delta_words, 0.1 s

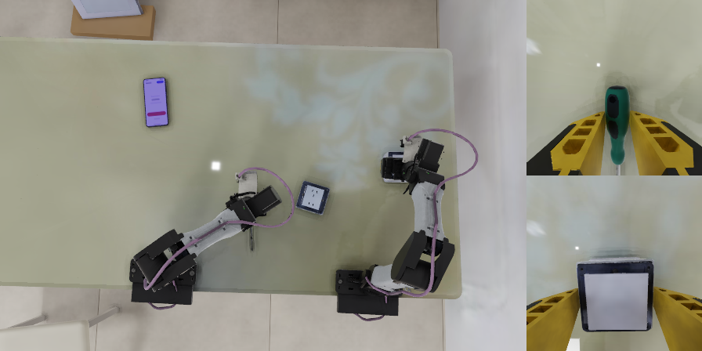R 421 1368 202, 2 95 32, 100 -2 -2, 86. L -42 1394 103, 3 95 32, 100 -5 5, 29. Camera 1422, 0 99 12, 100 0 0

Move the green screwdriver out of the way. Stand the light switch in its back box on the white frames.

R up 2 tipaway 1 close 15 L close 21
